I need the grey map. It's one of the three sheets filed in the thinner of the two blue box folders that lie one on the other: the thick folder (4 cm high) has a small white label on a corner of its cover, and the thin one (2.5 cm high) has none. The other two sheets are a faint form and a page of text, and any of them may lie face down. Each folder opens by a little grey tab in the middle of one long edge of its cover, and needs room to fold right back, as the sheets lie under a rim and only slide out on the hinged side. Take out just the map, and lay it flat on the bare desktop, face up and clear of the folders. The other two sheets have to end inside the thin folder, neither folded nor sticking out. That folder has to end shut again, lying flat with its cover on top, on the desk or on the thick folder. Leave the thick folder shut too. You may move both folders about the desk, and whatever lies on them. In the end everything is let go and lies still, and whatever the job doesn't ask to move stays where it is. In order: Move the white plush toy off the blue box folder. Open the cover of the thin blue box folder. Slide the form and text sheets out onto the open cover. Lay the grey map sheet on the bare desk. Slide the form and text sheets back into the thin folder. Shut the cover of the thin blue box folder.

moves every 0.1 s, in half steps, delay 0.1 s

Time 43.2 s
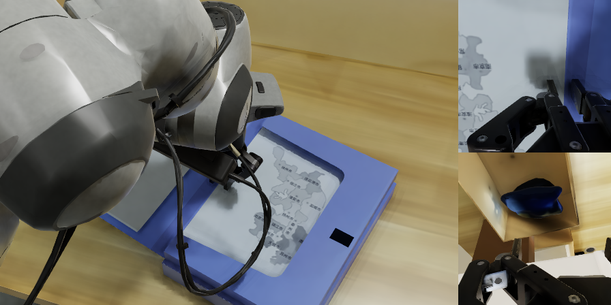C553 R614648304524589538416499555087e519600189 L500729406501600499416501554022e467584328

L498502496497500499478
L498502496497500499478
L473482512497500499481
L448462530500500500491
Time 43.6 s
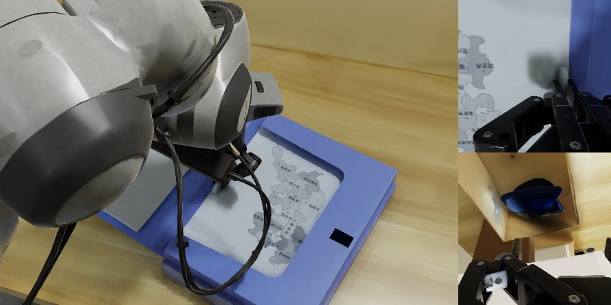C553 R614648304524589538416499555087e519600189 L499729406501600499416502554009e465583329

L424440545500500500491
L426432546499500498491
L431452542
L439472536
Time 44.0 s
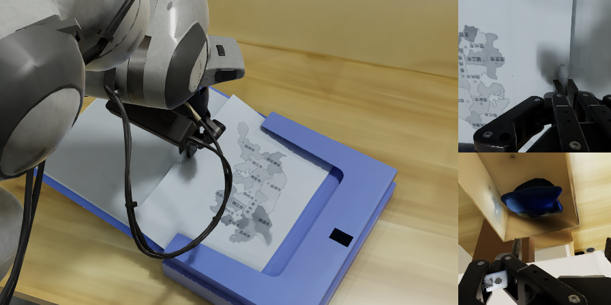C553 R614648304524589538416499555087e519600189 L483718416501600499415502553009e453578331

L444482536
L459486527
L458488530
L451490533
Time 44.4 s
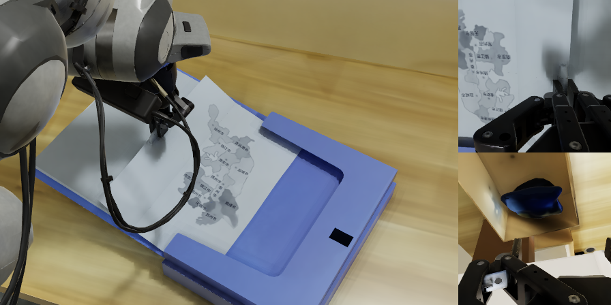C553 R614648304524589538416499555087e519600189 L474715421501600499416501554009e450577332

L435490545
L458492530
L462496528
L453496532
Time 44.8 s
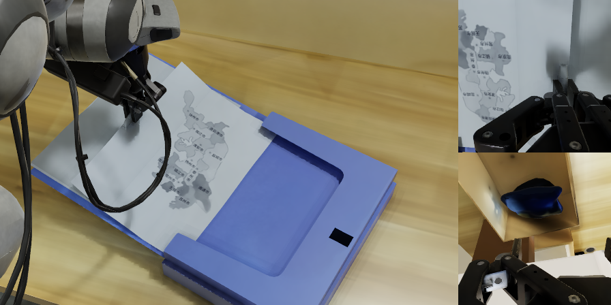C553 R614648304524589538416499555087e519600189 L464714428501600499416502554009e444576338

L435494545
L457496532
L463498530
L456498533
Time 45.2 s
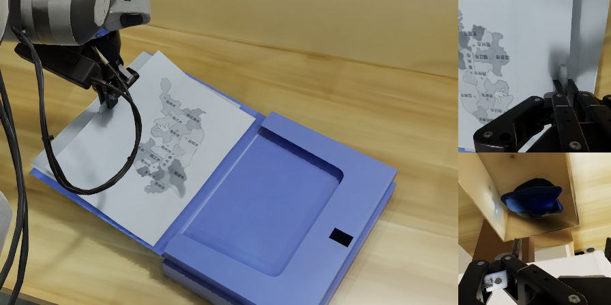C553 R614648304524589538416499555087e519600189 L454714434502600499416502554009e439576342

L438496543
L454496529
L473498523
L473500523
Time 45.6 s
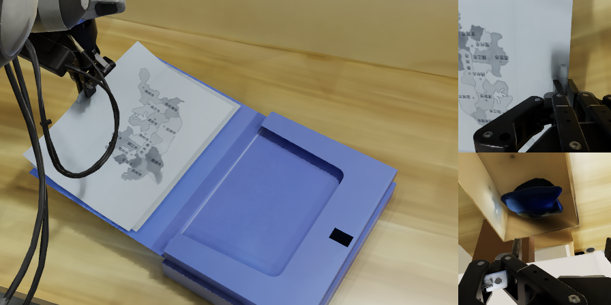C553 R614648304524589538416499555087e519600189 L444713440501600499416502554009e442578346

L465500524
L478498519
L485498515
L483498512
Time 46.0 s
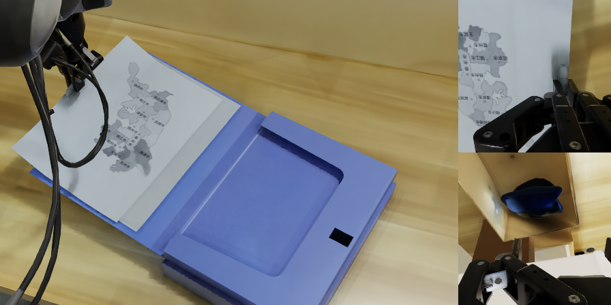C553 R614648304524589538416499555087e519600189 L439714444501600499416501554009e446579348

L485498511
L488498512
L488498512
L485500511
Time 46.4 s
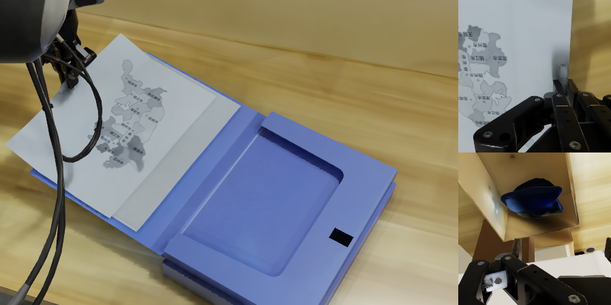C553 R614648304524589538416499555087e519600189 L436714445501600499416501554009e446580350

L491498509
L496498506
L502498504
L499498503
